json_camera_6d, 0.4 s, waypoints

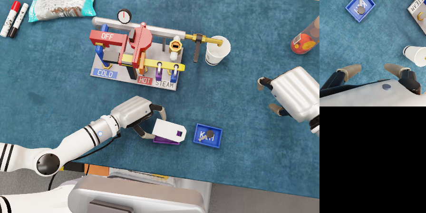R 272 -24 583, -19 11 98, -52 -86 -1, 42, tips -4 66 126, -2 130 133, -9 86 77, -27 85 72, -46 91 69. L -6 62 691, 67 56 48, 53 -82 22, 51, tips -2 61 136, -1 133 144, 10 86 85, 28 87 81, 46 93 78. Camera 755, -1 -22 -97
{"right": {"position": [0.272, -0.024, 0.583], "rotation": [-0.835, 0.505, -0.219, -0.516, -0.856, -0.008], "gripper": 0.042, "thumb": [-0.004, 0.066, 0.126], "index": [-0.002, 0.130, 0.133], "middle": [-0.009, 0.086, 0.077], "ring": [-0.027, 0.085, 0.072], "little": [-0.046, 0.091, 0.069]}, "left": {"position": [-0.006, 0.062, 0.691], "rotation": [-0.517, -0.107, 0.849, 0.527, -0.822, 0.218], "gripper": 0.051, "thumb": [-0.002, 0.061, 0.136], "index": [-0.001, 0.133, 0.144], "middle": [0.010, 0.086, 0.085], "ring": [0.028, 0.087, 0.081], "little": [0.046, 0.093, 0.078]}}

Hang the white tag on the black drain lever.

{"right": {"position": [0.227, -0.028, 0.586], "rotation": [-0.750, 0.181, -0.636, -0.343, -0.929, 0.140], "gripper": 0.031, "thumb": [-0.004, 0.069, 0.126], "index": [-0.002, 0.126, 0.132], "middle": [-0.009, 0.086, 0.077], "ring": [-0.027, 0.085, 0.072], "little": [-0.046, 0.091, 0.069]}, "left": {"position": [0.009, 0.035, 0.632], "rotation": [-0.218, 0.234, 0.948, 0.514, -0.798, 0.315], "gripper": 0.003, "thumb": [-0.002, 0.061, 0.136], "index": [-0.001, 0.133, 0.144], "middle": [0.010, 0.086, 0.085], "ring": [0.028, 0.087, 0.081], "little": [0.046, 0.093, 0.078]}}
